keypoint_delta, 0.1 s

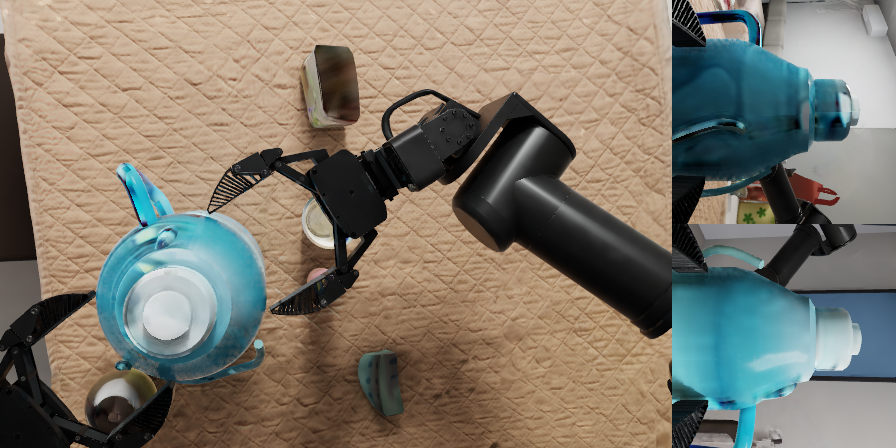R -11 608 -42, -84 -1 -54, -54 -1 84, 105. L -91 607 -99, 77 -1 64, 64 1 -77, 105. Camera 856, 15 99 0, 99 -15 0

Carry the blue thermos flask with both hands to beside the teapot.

R515497510500500496497499505 L486499488502501498496501504
